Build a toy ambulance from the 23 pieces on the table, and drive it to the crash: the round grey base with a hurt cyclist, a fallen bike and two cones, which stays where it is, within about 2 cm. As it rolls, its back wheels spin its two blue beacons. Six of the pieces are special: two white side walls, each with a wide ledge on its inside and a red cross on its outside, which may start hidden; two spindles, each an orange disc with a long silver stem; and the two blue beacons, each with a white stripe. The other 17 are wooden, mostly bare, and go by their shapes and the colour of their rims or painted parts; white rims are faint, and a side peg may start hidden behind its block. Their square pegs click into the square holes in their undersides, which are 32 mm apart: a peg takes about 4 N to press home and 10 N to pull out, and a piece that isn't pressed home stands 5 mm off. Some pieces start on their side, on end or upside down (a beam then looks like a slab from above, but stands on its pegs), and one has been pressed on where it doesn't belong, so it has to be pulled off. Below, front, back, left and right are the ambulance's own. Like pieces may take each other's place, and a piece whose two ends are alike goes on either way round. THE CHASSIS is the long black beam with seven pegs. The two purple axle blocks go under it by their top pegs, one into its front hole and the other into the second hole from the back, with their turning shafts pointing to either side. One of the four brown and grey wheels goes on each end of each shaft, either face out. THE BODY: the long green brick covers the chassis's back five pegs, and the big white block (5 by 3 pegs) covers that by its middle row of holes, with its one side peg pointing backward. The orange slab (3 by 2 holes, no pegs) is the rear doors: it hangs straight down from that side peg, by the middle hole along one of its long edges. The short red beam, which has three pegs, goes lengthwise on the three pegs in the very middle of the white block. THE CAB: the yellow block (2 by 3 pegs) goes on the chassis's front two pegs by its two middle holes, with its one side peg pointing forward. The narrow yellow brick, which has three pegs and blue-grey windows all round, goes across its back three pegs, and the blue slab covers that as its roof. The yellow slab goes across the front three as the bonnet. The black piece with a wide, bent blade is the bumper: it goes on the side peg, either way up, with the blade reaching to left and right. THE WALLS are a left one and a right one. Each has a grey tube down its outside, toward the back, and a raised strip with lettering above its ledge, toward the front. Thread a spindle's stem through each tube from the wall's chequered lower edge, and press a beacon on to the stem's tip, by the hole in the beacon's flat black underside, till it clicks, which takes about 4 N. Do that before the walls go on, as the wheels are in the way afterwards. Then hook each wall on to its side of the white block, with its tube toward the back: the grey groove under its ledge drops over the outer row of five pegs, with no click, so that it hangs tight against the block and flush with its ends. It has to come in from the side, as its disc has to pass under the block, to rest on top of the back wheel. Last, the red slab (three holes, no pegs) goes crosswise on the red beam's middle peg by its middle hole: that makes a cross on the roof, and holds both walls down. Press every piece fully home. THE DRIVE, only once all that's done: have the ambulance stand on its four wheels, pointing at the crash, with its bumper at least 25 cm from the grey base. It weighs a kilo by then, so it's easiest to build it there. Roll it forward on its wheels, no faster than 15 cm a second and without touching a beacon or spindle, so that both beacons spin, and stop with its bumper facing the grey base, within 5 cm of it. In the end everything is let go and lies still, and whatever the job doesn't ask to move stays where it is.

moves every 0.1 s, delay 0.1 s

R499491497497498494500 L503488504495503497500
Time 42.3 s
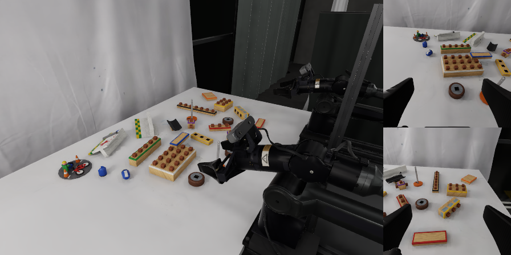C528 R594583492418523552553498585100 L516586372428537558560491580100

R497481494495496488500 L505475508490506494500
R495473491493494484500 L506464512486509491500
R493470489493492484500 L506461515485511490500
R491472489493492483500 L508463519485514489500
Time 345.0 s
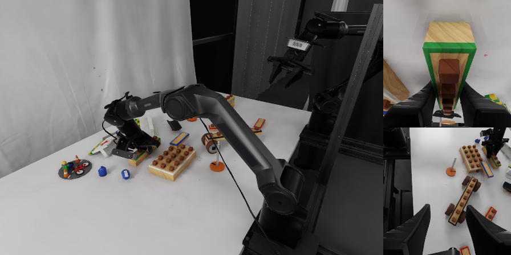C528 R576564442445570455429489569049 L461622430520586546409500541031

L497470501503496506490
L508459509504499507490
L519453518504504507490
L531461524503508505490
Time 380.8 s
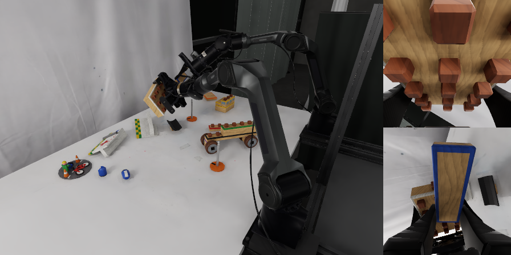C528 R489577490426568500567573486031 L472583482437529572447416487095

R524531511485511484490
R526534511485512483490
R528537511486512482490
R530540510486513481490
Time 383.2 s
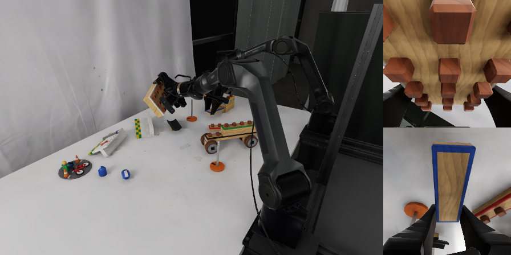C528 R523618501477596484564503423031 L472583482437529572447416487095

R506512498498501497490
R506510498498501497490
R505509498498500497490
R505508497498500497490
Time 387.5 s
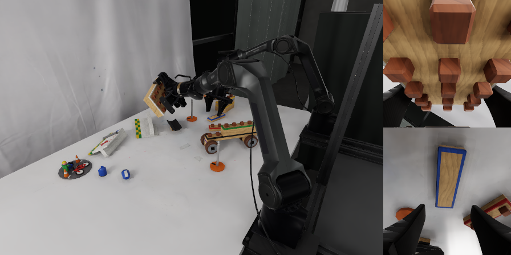C528 R528617502482597485573503432082 L472583482437529572447416487095

R503488500512475501518
R504490499512475500506
R505492499512476500500
R506492500511476499500
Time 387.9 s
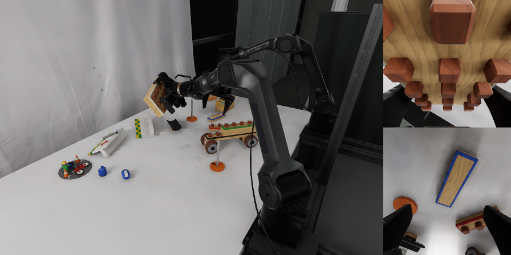C528 R529615502484598491588510453099 L472583482437529572447416487095

R505491500511476500500
R505491500511475500500
R504491500512476500500
R503490501512476500500
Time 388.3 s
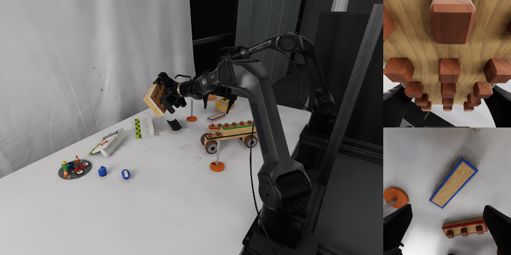C528 R531614501486599496596512474099 L472583482437529572447416487095

R502490501512476500500
R502489502512475500500
R501490501512475500500
R501490501512475500500
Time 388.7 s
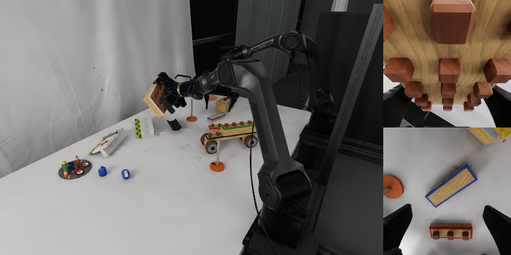C528 R533613502488599503599512504099 L472583482437529572447416487095

R501489501512476500500
R501489502512476500500
R500488502512476500500
R500488502511476499500
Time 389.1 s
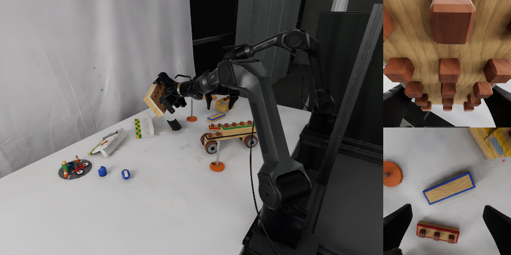C528 R534612502488599510595509530099 L472583482437529572447416487095

R499488502511475499500
R499489502511475499500
R499490501512475499500
R498496501509482500500
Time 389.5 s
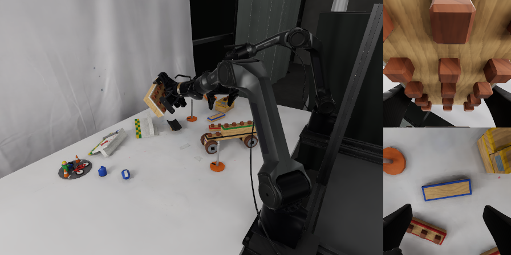C528 R536610502487598515585503553099 L472583482437529572447416487095

R497501501507489501500
R496504502505494501500
R495504502504495501500
R495505501503496501500
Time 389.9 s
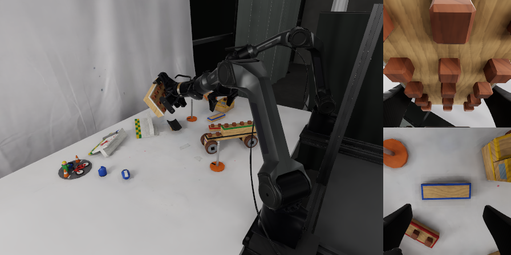C528 R535612503486597518580501560099 L472583482437529572447416487095

R496507501502496501500
R497508500502496500500
R497507501503496500500
R497504501502497500500
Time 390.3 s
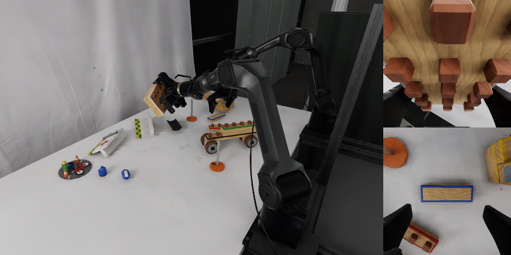C528 R535614503485597518579500562099 L472583482437529572447416487095

R497501501502498501500
R497499500502498501500
R497498500
R497498500
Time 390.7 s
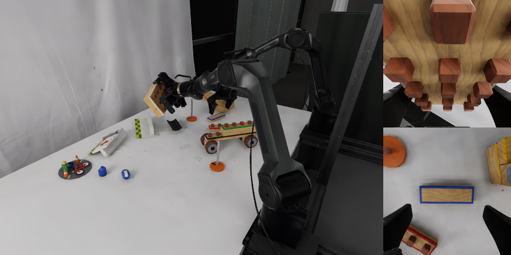C528 R535615503485597519578500563099 L472583482437529572447416487095

R497498500
R497498500
R498498500
hold
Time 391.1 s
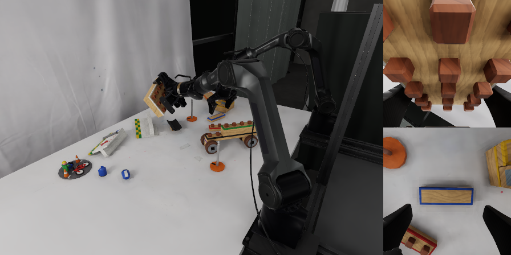C528 R535615503485597520577499563099 L472583482437529572447416487095

hold
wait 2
R500504501
R499508501
R500511501
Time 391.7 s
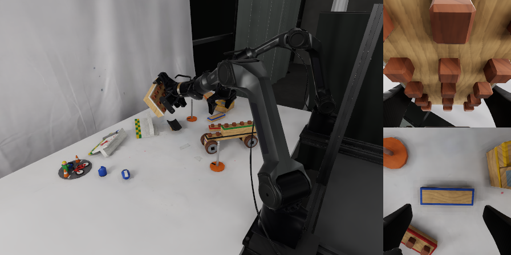C528 R534615503483597520577500564099 L472583482437529572447416487095

R501513501
R501513501
R501513501
R501512501
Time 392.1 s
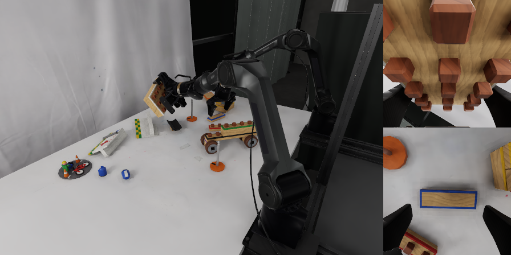C528 R534618504483596520577500564099 L472583482437529572447416487095

R502510501
R502507501
R503505501
R503504501
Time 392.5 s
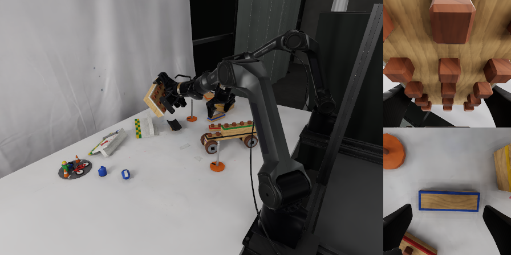C528 R533620504483596520576500565099 L472583482437529572447416487095

R503504501
R502503501
R502503501
R502502501
R501501501
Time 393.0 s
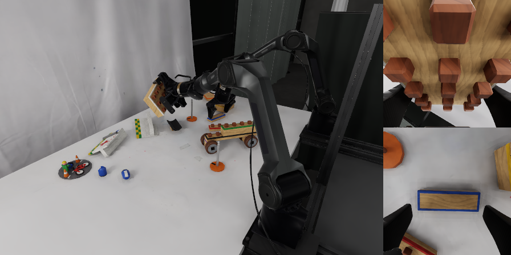C528 R534621504484597520577500564099 L472583482437529572447416487095

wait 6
R500504500
R499507501
R499509501
R499510501
R499510501
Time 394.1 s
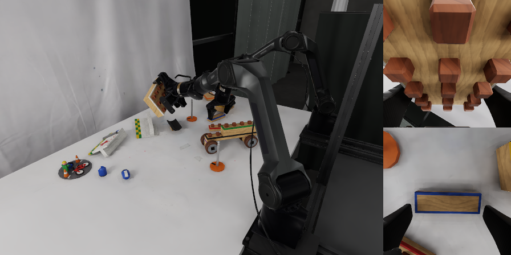C528 R534623504484597520577499564099 L472583482437529572447416487095

R499510501
R500508501
R500505501
R500502500
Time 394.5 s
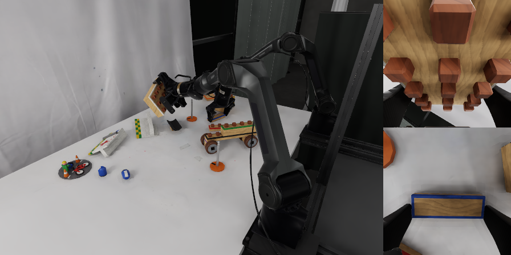C528 R534626504484597520577499564099 L472583482437529572447416487095

hold
hold
R500501500500500500460
R500501500500500500460
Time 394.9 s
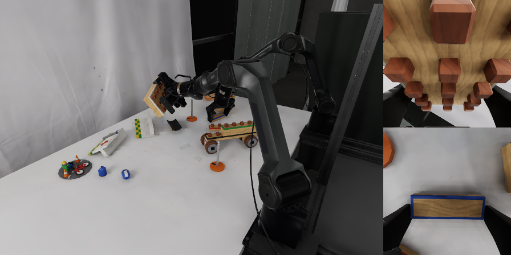C528 R534626504484597520577499564095 L472583482437529572447416487095

R500500500500500500460
R500500500500500500460
R500500500500500500460
hold
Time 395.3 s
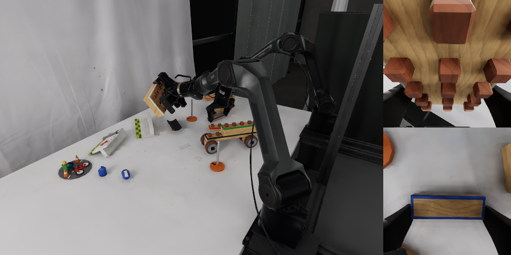C528 R534626504484597520577499564095 L472583482437529572447416487095

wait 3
R501489500
R501477500
R502462505500499500490
R501449510501499501490
R502441521501497503490
R505440528501495503490
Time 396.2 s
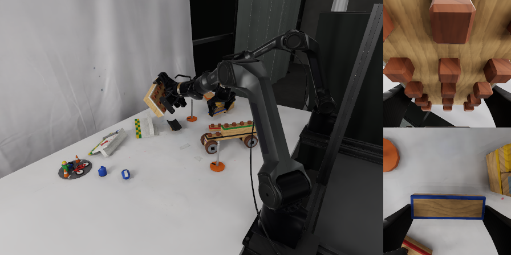C528 R535615508485597521576498565095 L472583482437529572447416487095

R511444535501493503490
R517448538501491502490
R520458536500490501490
R521466534500489501490
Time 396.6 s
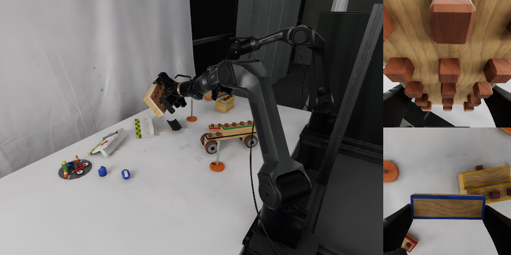C528 R539601519482596521572499569095 L472583482437529572447416487095

R518473528500490501490
R519486524499489500490
R519496520499490500490
R518501517499491500490
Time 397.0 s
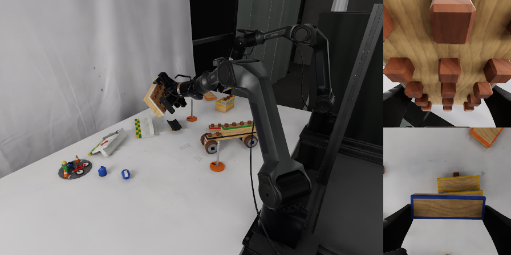C528 R546597530481596518565498576095 L472583482437529572447416487095

R515502512499493500490
R507505506499495501490
R501506502500497502490
R497508499500498502490
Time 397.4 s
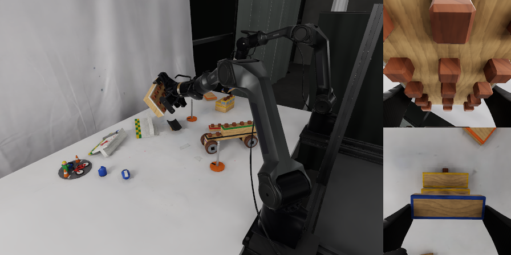C528 R552600534482597516559498581095 L472583482437529572447416487095

R496508499
R497507499
R497507499
R497507499
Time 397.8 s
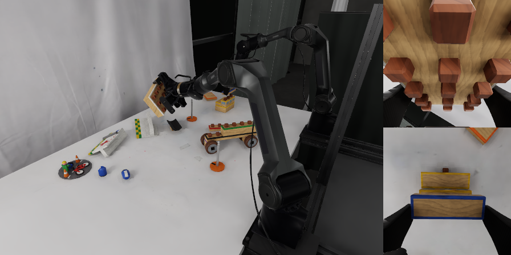C528 R552603534481597516559498581095 L472583482437529572447416487095

R497507499
R497505499
R497502499
R497500499
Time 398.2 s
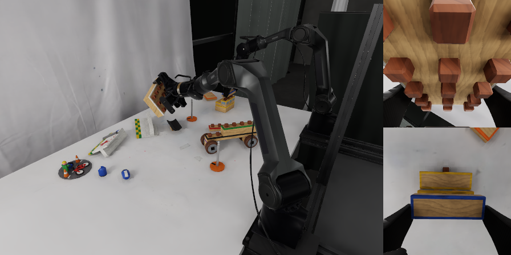C528 R552605534481597516559498581095 L472583482437529572447416487095

R497499499
R498499499
R498499499
hold
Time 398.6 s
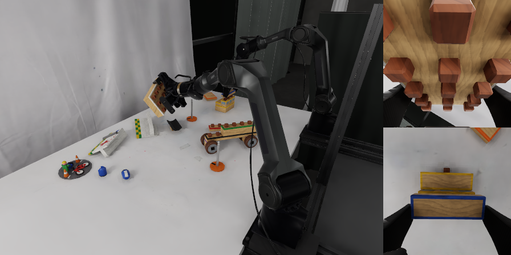C528 R551605534480597516558499581095 L472583482437529572447416487095

hold
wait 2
R500502500
R500505500
R500508499
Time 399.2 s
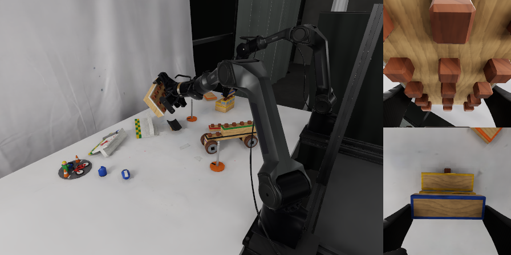C528 R551605534480597516558499581095 L472583482437529572447416487095

R501509499
R501510499
R500507500
R500504500
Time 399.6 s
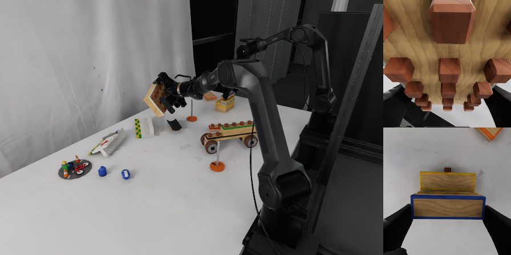C528 R551608534480597516558499581095 L472583482437529572447416487095

R500502500
hold
hold
R504512496498500497490
R509522493496500495490
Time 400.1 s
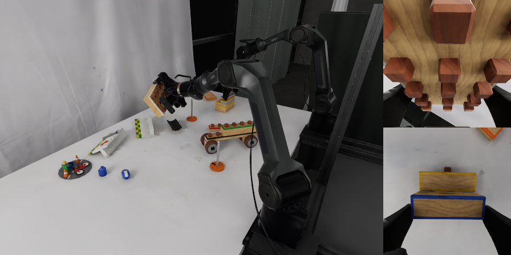C528 R551608534480597515558499581095 L472583482437529572447416487095

R512526491495500493490
R516531487493500491490
R520536484491500489490
R524541481490499487490
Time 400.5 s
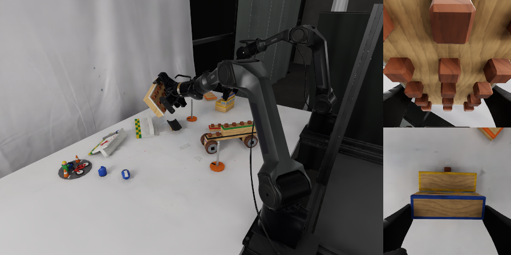C528 R551609534480597516558499581095 L472583482437529572447416487095

R527546478488499485490
R530549476487499483490
R529546477488500484490
R529543477488500485490
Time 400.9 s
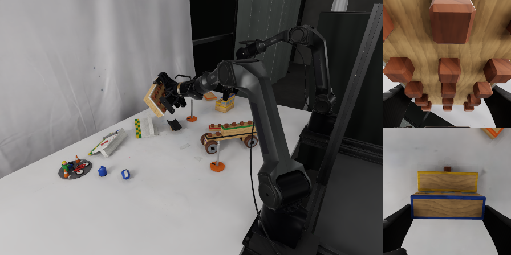C528 R551610534480597515558499581095 L472583482437529572447416487095

R528543477488500485490
R528544477488500485490
R529543477488500485490
R529543477488500485490
R518529486493500490490
R508514494497500495490
R503506498499500498490
R498499500500500501490
hold
R501503498
R501503498
R501503498
R501503499
R501502499
R501502499
R501502499
R501502499500500499514
R501502499500500499506
R501502499499500499505
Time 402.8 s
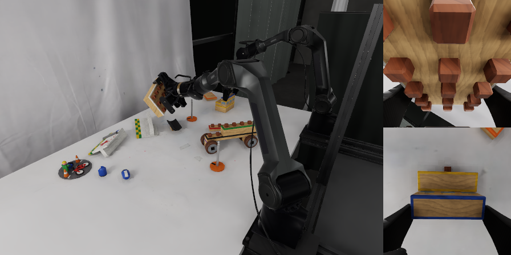C528 R552611533480597515558499581099 L472583482437529572447416487095

hold
R499497500
R499496500
R500483500
R501470499501501501500
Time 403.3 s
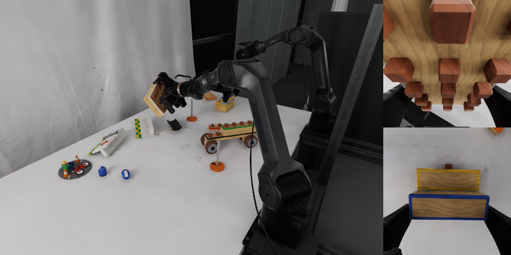C528 R552611533481597514558500581099 L472583482437529572447416487095

R496463508503504502500
R490460518505508503500
R482473529506513504482
R478486535507516503482
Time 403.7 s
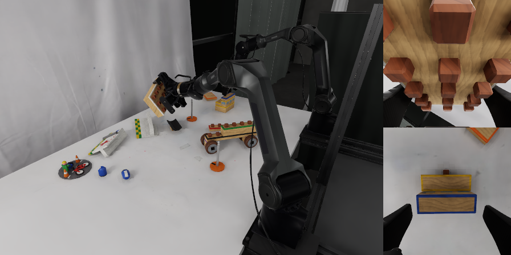C528 R549600537479596518563499577092 L472583482437529572447416487095

R482498529505513501490
R483504530505514501500
R482504534506515502500
R484502528505513503500
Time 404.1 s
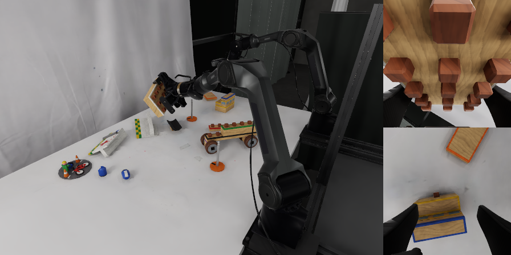C528 R543602548482595526575497566082 L472583482437529572447416487095

R484502530506514503500
R482502533507516504500
R485501527506513503500
R485502528506514504500
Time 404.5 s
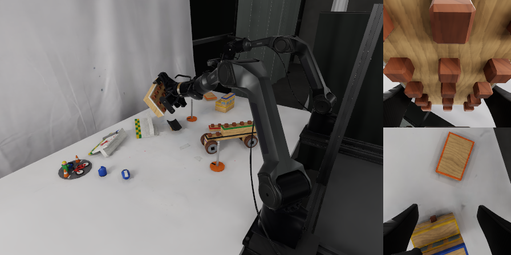C528 R538604556483593533584496554082 L472583482437529572447416487095

R483503531507516505500
R482505534508518506500
R485506531507517506500
R489505525506514504500
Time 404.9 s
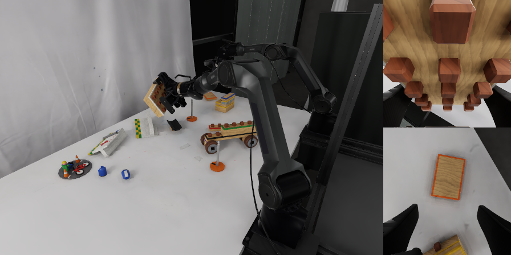C528 R533607566485590541592498539082 L472583482437529572447416487095

R493506517505509503500
R496507512504505502500
R497507509503502501500
R495505508503501501500
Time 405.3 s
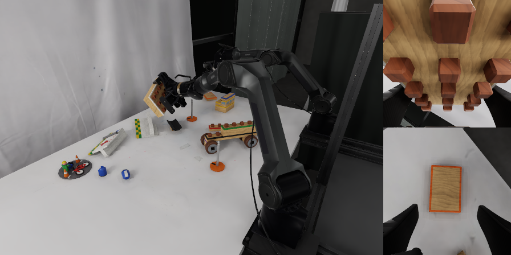C528 R531612571487588545596499529082 L472583482437529572447416487095

R495504508503501502500
R495502508503501502500
R495501508503501502500
R496501509503501502500
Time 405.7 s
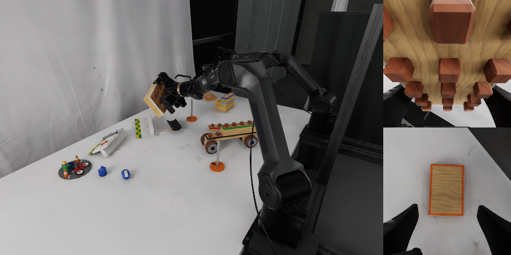C528 R531615572488588545596499529082 L472583482437529572447416487095

R497499508503501502500
R498496507504500502500
R498494507504500502500
R499494507503500501500
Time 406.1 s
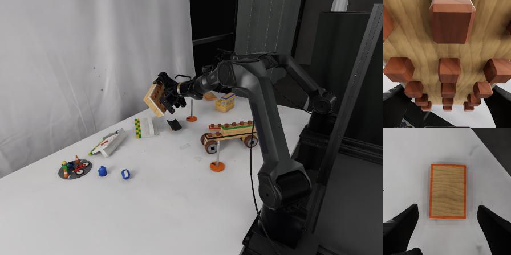C528 R530617573487588546596499529082 L472583482437529572447416487095

R500494505
R500494505
R500495505
R500495504
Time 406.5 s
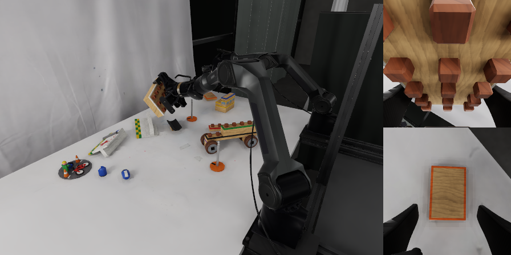C528 R530616573487588546596499529082 L472583482437529572447416487095

R500496503
R500499501
hold
hold
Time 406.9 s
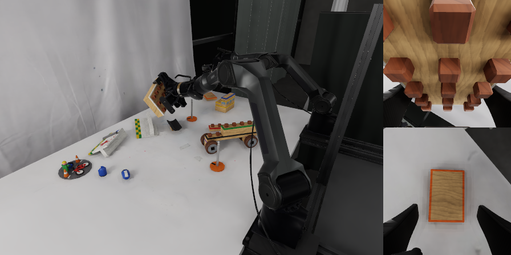C528 R530615574487587547596499529082 L472583482437529572447416487095

hold
R499507502
R499515503
R499514503
R499516504
R499516504
R499516504
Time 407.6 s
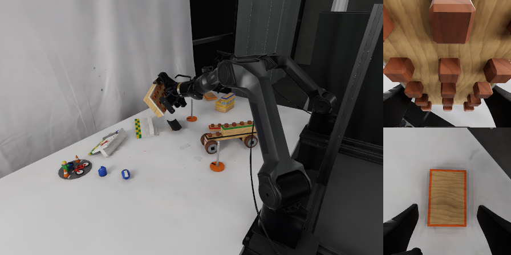C528 R530620575487587548596499528082 L472583482437529572447416487095

R499514504
R498511503
R498510503
R499510503
